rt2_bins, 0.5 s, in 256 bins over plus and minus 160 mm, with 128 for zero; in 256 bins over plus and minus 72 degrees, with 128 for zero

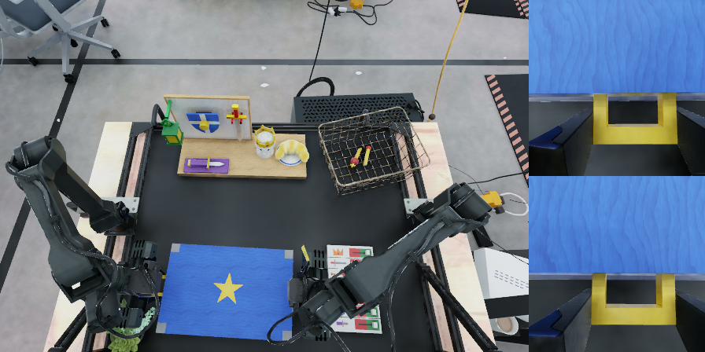R -209 -73 115, 2 42 -91, 100 -5 0, 50. L -189 285 116, -2 -43 -90, -100 6 0, 50. Camera -248 13 910, 42 0 -91, 0 -100 0

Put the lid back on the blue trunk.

0 127 128 121 128 128 128 225 129 128 122 128 128 128 229
